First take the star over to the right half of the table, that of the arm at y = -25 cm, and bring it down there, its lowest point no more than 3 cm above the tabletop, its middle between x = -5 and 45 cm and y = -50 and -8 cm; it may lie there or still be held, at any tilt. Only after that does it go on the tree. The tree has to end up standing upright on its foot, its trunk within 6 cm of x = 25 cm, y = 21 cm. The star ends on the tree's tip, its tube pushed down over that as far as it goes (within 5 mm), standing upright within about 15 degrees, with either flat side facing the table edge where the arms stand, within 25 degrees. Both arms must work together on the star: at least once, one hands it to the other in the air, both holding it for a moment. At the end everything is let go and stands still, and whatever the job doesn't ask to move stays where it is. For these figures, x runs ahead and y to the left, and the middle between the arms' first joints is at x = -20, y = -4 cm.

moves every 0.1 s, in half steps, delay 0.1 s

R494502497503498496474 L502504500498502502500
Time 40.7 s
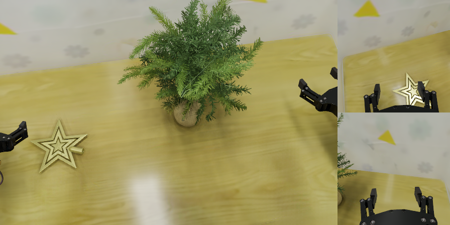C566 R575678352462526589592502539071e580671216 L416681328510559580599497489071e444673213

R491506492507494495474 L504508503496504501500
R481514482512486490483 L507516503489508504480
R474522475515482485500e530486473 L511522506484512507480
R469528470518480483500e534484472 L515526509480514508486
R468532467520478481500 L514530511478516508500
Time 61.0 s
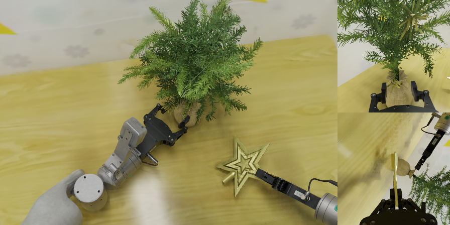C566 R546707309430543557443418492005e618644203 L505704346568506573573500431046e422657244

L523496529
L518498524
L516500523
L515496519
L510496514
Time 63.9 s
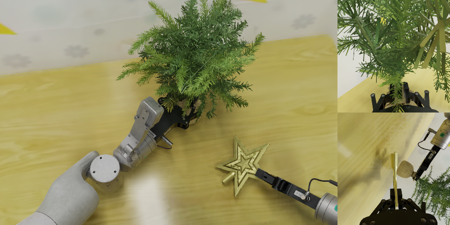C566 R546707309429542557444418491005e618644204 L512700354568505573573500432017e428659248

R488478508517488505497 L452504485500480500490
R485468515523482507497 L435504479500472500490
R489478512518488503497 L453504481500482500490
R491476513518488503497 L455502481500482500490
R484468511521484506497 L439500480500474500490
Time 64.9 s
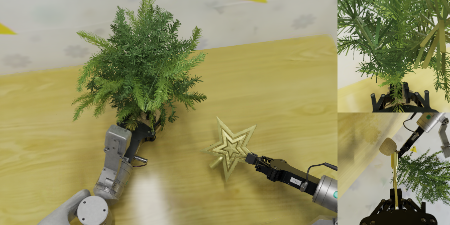C566 R537692314415519549456423453005e620647213 L485700346534505594594500466017e418660230

R463446521516490493497 L449502480500478500490
R459436525518490493497 L443502481500476502490
R471456515511492496497 L466502485500486500490
R470456517511492494497 L466500485500486500490
R464450519514492492497 L452500485500480500490
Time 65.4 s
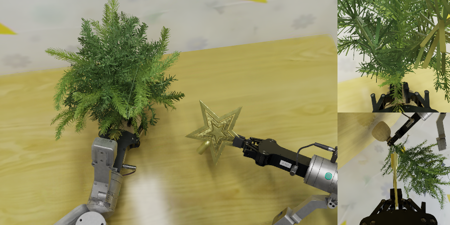C566 R529680318412518544457431441005e621648219 L473700343517505598599500483017e417660224

R457436524518490493497 L443502481500478502490e503506464
R470456517513492494497e507498536 L464502485500486502490e503506472
R472454517513492494497e507498538 L462504485498484500490
R466448520516490493497 L454500483500480500490
R459434525518490493497 L445500481500478500490
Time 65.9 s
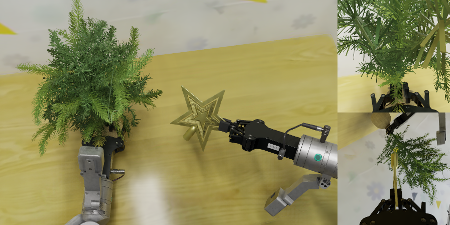C566 R521669323410518540458441431005e621649228 L461700339500505600600500500017e417661219

R472452519513494496497 L464502487500486500490
R470452517513494496497 L466500487500486500490
R464448519514492492497 L452500483500480502490
R457434524518490493497 L445500479500476502490e511506476
R470450519515492497497 L464502485500484502490e510506480
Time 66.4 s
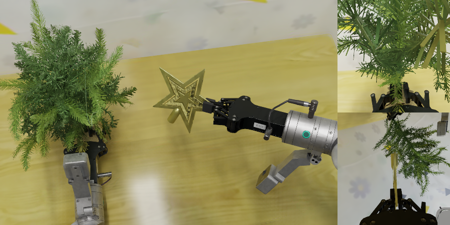C566 R512657327408519535460451422005e619651238 L449700335483505598599500517017e417661215

R470450517513492496497 L474504489498488500490
R466448520514492492497 L470504488500488500490
R460434527518492493497 L462506487500486500490
R472452519513494496497 L474506489500492500490
R472452519513494496497 L483508493
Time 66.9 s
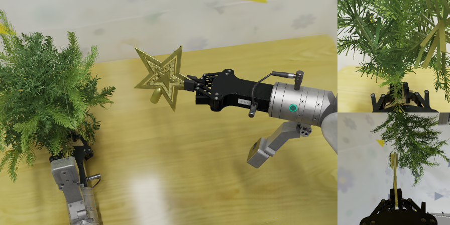C566 R504645331407520531464463415005e615652252 L441701332471505596596499529017e418662212

R466448520516492493497 L485512493500498502490
R459432525520490494497e475482575 L481514494
R470450519513494496497 L487510495
R469452512511492494497 L491508496
R460448509514488492497 L493508497
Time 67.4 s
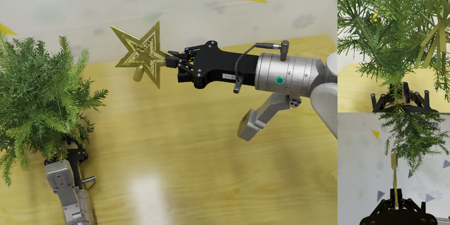C566 R496634336406521527468474409005e610649265 L438703331470505595595499530017e418662212

R454434507518486491497 L493508497
R450440494514484489497 L494506497498498502524
R448442482512480488497 L496504497498498502524
R448442476512480488497 L498502498500500502520
R448444474513482486497 L500506498500500502505
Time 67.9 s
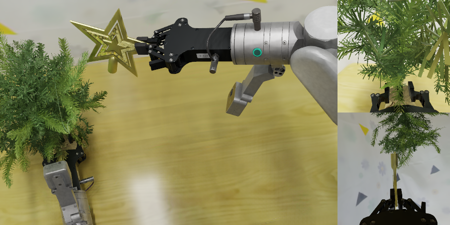C566 R484623334405529515480486403005e602642281 L436703331469505595595499531037e418662212

R447446469513480486497e472432562 L498508498
R447446469512478488497e474422560 L500506498
R470464486510488492497 L500504498
R464470487510490492497 L502502490
R449476480508486489497 L505500483
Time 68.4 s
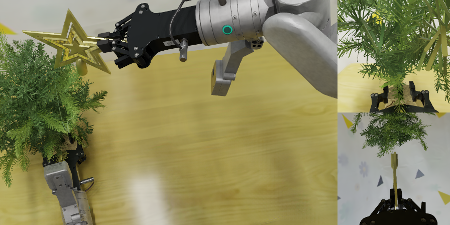C566 R473613327407538504494496400005e594629294 L436704331469505595595500531039e418662211

R449472478507488493497 L507502483
R445490487505494497497e469458525 L511500463
R442508495e470468521 L516498448
R455508500 L515502454e502496460
R462506497 L512502461e505496464
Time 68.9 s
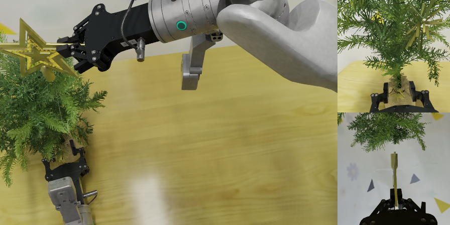C566 R459612324409542500500500400005e586621300 L439703323469504595595500531039e418661207

R464508497 L511500463
R468510498e482486509 L511500465
R476506499e488482508 L507500473
R483504503 L507500477
R485502501 L505500483
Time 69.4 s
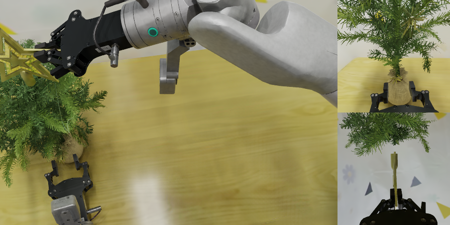C566 R452614324409542499501500400005e581620301 L442703315469505595595500531039e418660201

R486502499 L505500485
R487502502 L505500487
R487502502 L505500487e506498481
R487502502e495484505 L503500486e506498479
R490502500e497482506 L502500488
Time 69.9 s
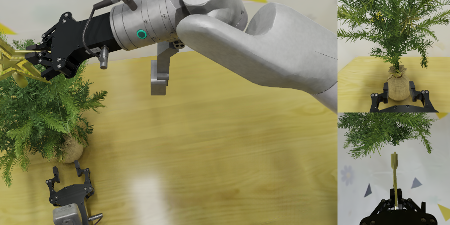C566 R448615323409541499501499400005e578620302 L443703312469505595595500531039e419660198

R497500504 L503500494
R501498506
R501498504
R502498502
hold
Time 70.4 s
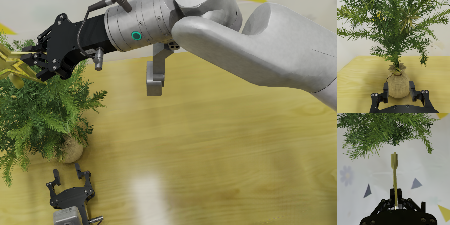C566 R447615323409542499501500400005e578618302 L443703311469505595595500531039e419660197

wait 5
R498502500
R496504497
R495512495
R491520492
R493530493
R495534495
R498526498
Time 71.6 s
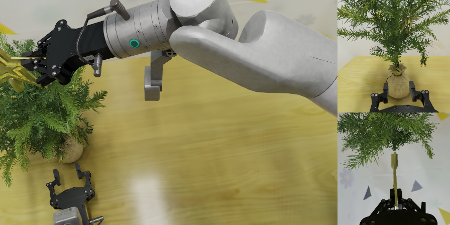C566 R446619323409541500500500400005e578620302 L443703311469505595595500531039e419660197

R500522500
R500520500
R500522498
R500520498
R500518498e504498501
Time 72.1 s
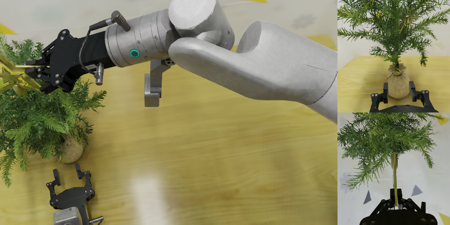C566 R446624323409541500500500400005e579622301 L443703311469505595595500531039e419660197

R500518500e504498501
R502516502
R500512500
R500508500
hold
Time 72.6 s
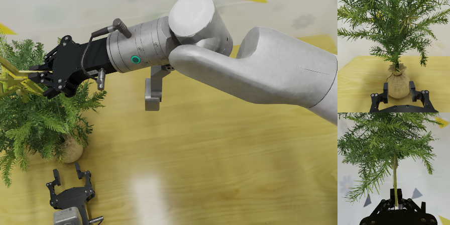C566 R446627323409541500500500400005e580622301 L443703311469505595595500531039e419660197

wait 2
R500502500500498498532
R500502500500498498532
R500500500500500500525
R500500498500500500507
hold
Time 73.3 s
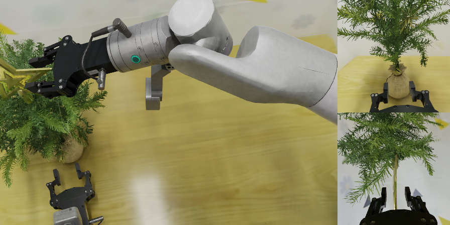C566 R446627323409542499501500400035e580622301 L443703311469505595595500531039e419660197

hold
hold
R508494500
R518488499
R540476502
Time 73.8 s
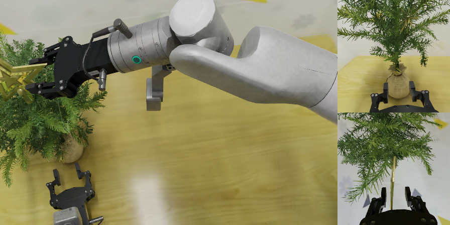C566 R447627322409542499501500400035e581621301 L443703311469505595595500531039e419660197

R556468505
R564462506
R564462506
R548472505
R533482506
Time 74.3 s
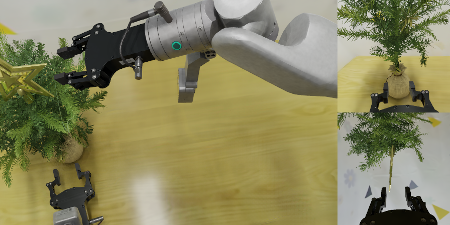C566 R460619322409542499501500400035e591619299 L443703311469505595595500531039e419660197

R516492501
R506496501
hold
hold
hold
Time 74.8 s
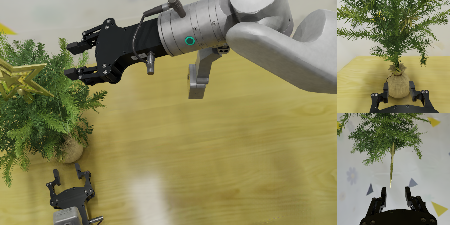C566 R463617323409542499501500400035e593618298 L443703311469505595595500531039e419660197

hold
hold
hold
hold
hold
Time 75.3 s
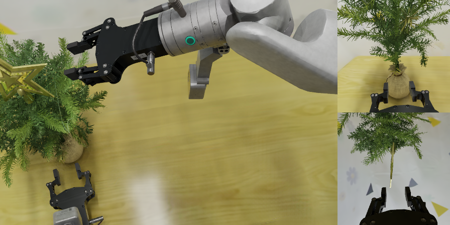C566 R463617323409542499501500400035e594618298 L443703311469505595595500531039e419660197

hold
hold
hold
hold
hold
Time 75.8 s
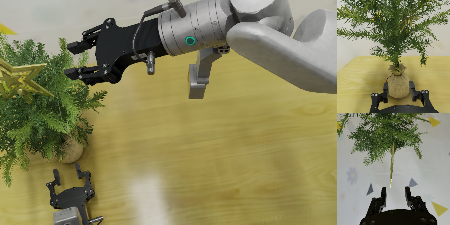C566 R463617323409542499501500400035e594618298 L443703311469505595595500531039e419660197

done
